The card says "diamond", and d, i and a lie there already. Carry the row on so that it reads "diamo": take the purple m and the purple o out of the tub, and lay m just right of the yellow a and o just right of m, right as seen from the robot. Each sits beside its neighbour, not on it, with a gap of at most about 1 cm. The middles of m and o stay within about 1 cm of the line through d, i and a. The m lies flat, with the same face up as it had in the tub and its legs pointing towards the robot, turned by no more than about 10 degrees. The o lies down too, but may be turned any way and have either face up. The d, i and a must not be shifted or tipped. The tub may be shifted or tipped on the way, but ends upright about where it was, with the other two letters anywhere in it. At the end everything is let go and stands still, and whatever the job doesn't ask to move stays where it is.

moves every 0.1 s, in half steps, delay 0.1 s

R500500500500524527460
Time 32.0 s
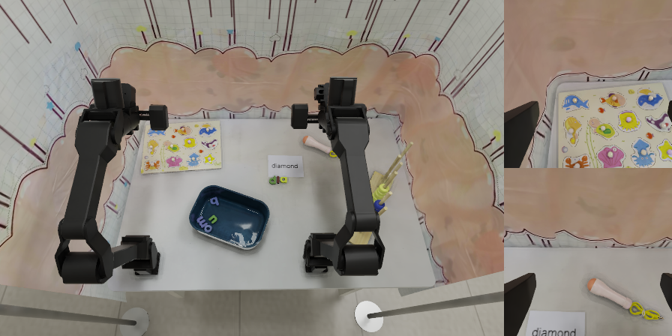C562 R552674390500566575600500500079 L427672385498564577600502501086

R500498500499546557460
R500500500499536544460
R500498500500512515460
R500500500499498498472
R500500500500500500485
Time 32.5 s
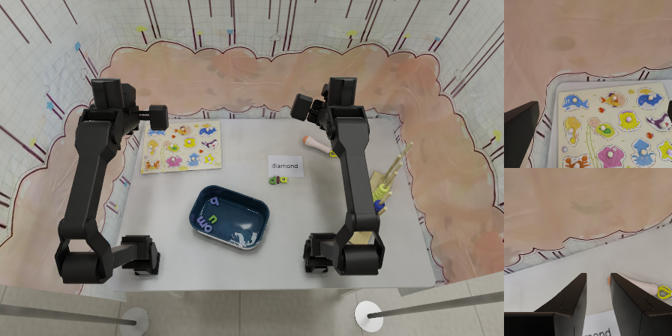C562 R552674390499566575596522481000 L427672385498564576600502501086

hold
hold
R489504499498496501500
R462516500494486500500
R426534499487474500500
R393554492480462498500
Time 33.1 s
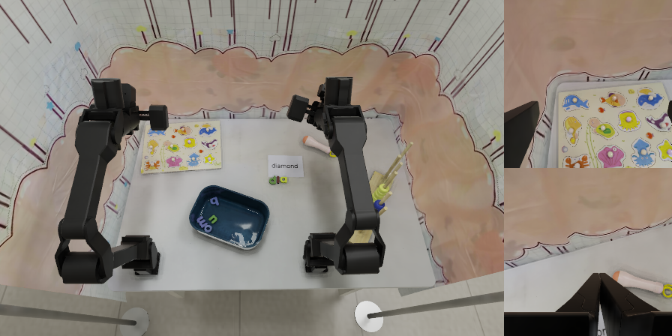C562 R545676390493569572597521489000 L427672385498564576600502501086

R364568476475450495500
R344578458473442494500
R334584434470438493500
R332590407467434489500
R343588384468432485500
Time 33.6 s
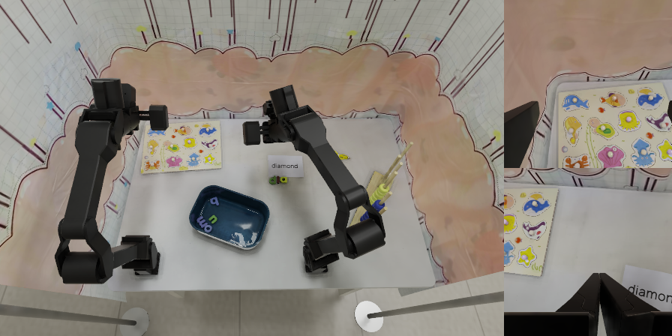C562 R507695377468585543593519532000 L427672385498564576600502501086

R361586366469432483500
R383578357474434483500
R408572357476440483500
R434562366480448483500
R457548386484456484500
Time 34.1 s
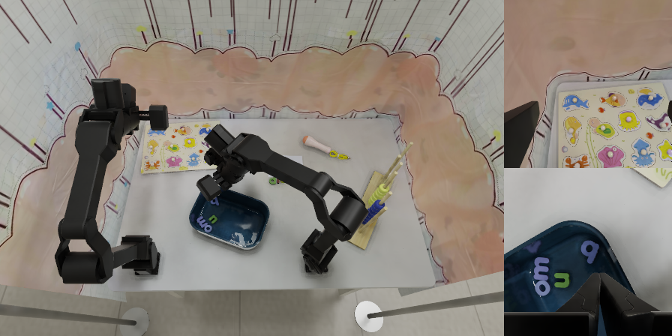C562 R480714343469595503566520572000 L427672385498564576600502501086

R474536412489468487500
R486520450494482494500
R496508480497492499500
R499504498
hold
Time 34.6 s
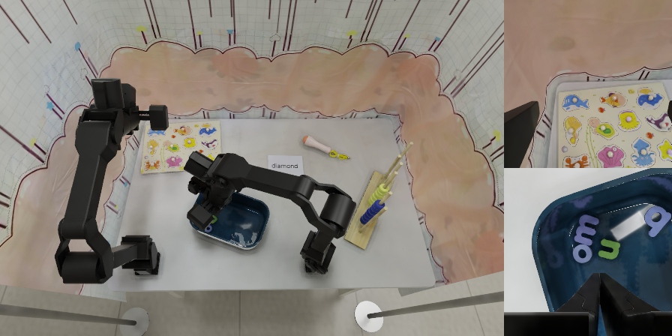C562 R476719331474596493555520581000 L427672385498564576600502501086

hold
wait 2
R492512501
R472538498503500503500
R453570496506500504500
R443586493506500506500
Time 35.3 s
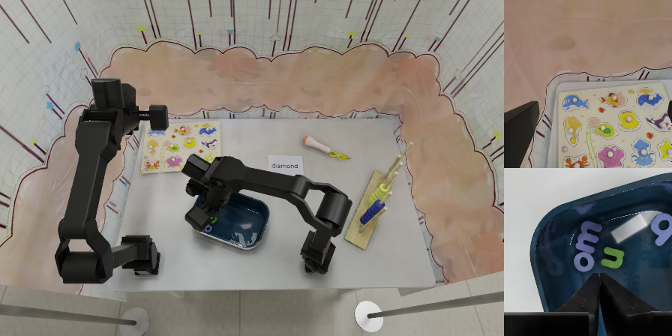C562 R471726330472596495554520582000 L427672385498564576600502501086

R451580492504500507500
R468556493504502505500
R487524498
R497504499
hold
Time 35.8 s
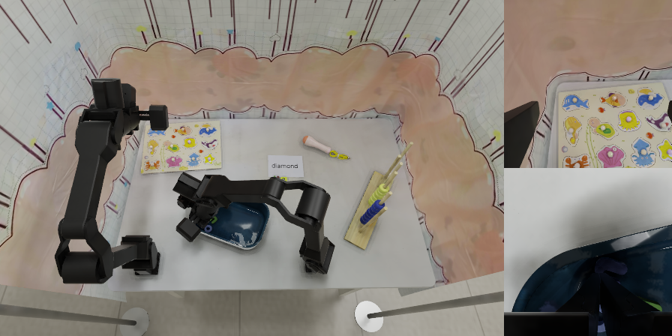C562 R465738329469595498554519582000 L427672385498564576600502501086

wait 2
R500504500
R501508497
R501510497
R501506497
R500504500
R500506500
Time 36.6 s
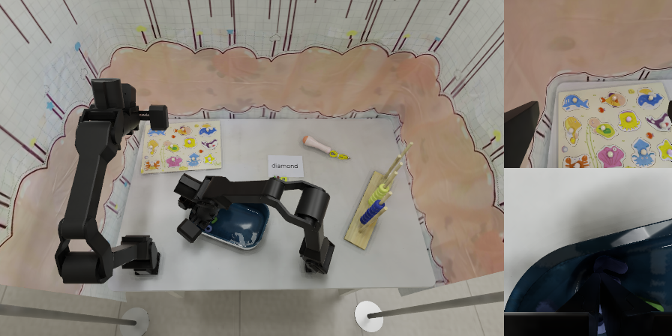C562 R465739329469595498554519582000 L427672385498564576600502501086

R500508500
R500508500
R500500500
hold
hold
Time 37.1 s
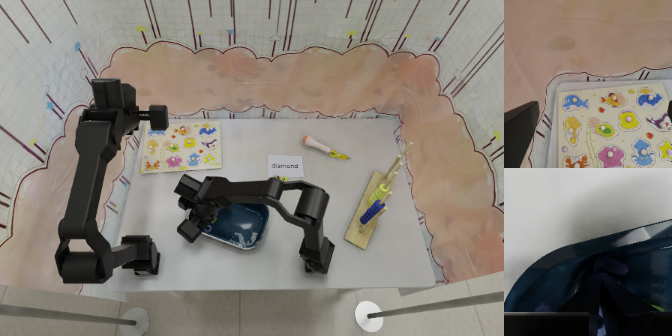C562 R465740329469595498554520582000 L427672385498564576600502501086

hold
R510506505501490491500
R520510508504482480500
R523506512505478475500
R524506509505478475500
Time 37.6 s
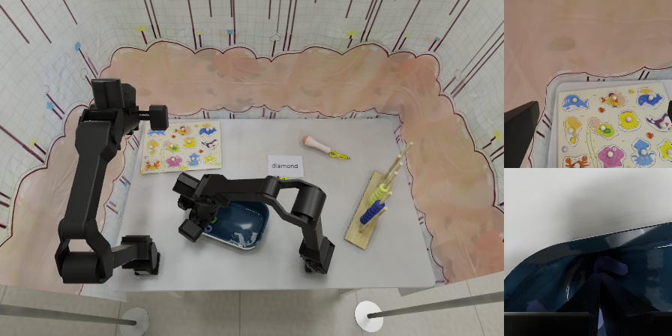C562 R467740330480598497546512588000 L427672385498564576600502501086

R517506507503486484500
R516504505501488485500
R517504507503486482500
R518504509503486482500
R517504507503486484500
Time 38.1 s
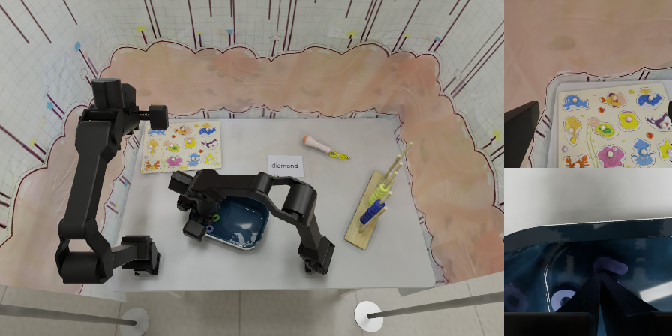C562 R471740332493600497536505593000 L427672385498564576600502501086

R514504504502488487500
R514504506502488487500
R512504505502488487500
R509494503501502491500
R507484502501514496500
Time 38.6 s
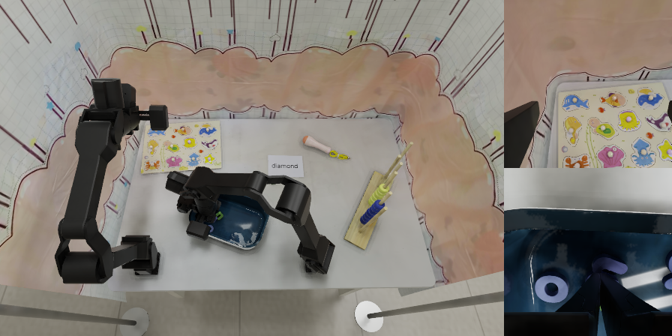C562 R473740333502600498529501596000 L427672385498564576600502501086

R503488501500544500532
R499494498500568500532
R494498502502550506525
R491496505505518509500
R490496503507498510500
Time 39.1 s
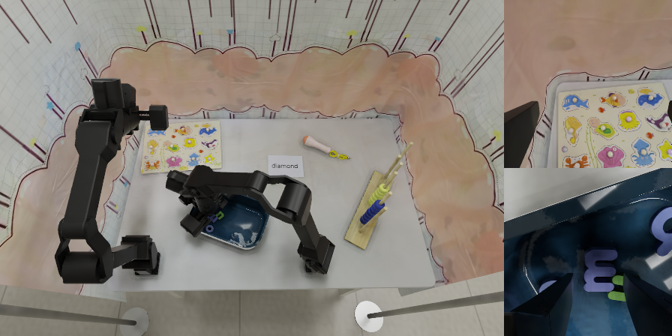C562 R473739333501600499560500580032 L427672385498564576600502501086

R490494503507498510500
R490496503507500510500
R494498502504500507500
hold
hold
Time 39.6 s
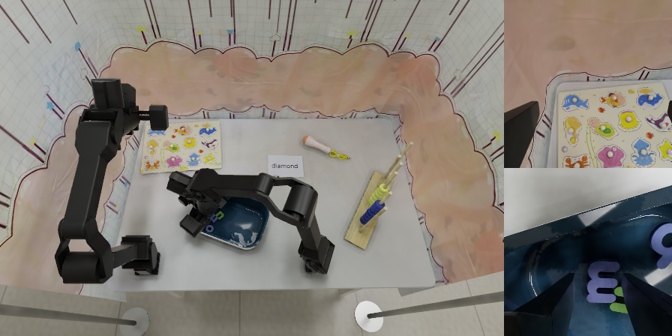C562 R472738334494600504559500581032 L427672385498564576600502501086

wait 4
R501502504498504501500
R499506504496508501500
R499504504498506501500
R499504503497506503500
R499504503495506504500
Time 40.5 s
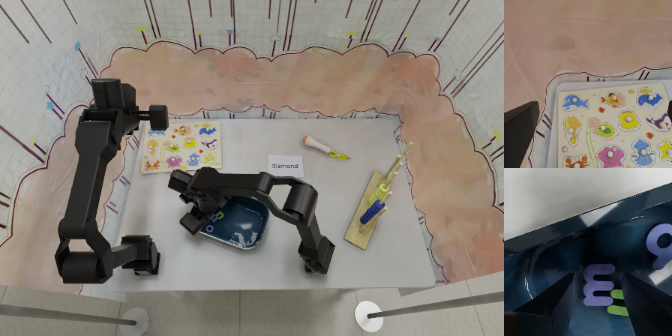C562 R472739335494600503562502578032 L427672385498564576600502501086

R499504504497506503500
R501506502
R500508500
R500510500
R500508500
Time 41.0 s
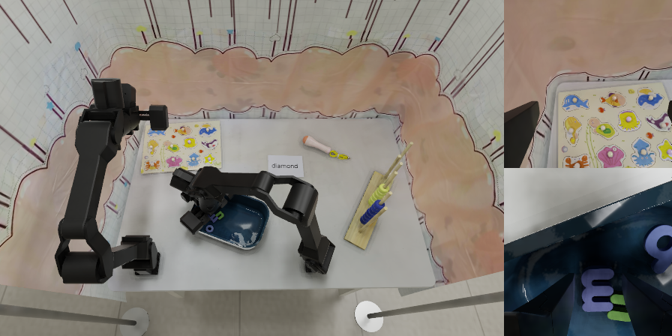C562 R472740335492600502565504576032 L427672385498564576600502501086

R502508499
R500508500
R500510500
R500506500
R500506500
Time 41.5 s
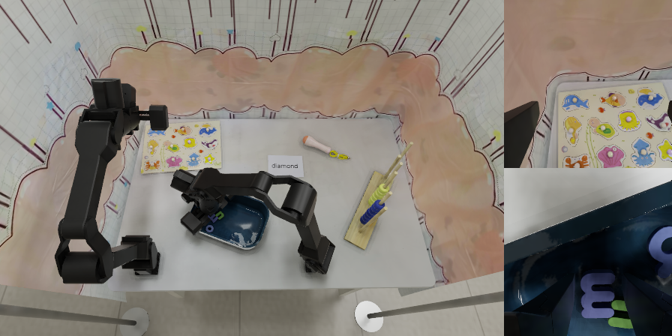C562 R472742335492600502565504576032 L427672385498564576600502501086

R500500500
R500500500
R500500500
hold
R500500500500500500491
R500498500500500500491
R500498500500500500493
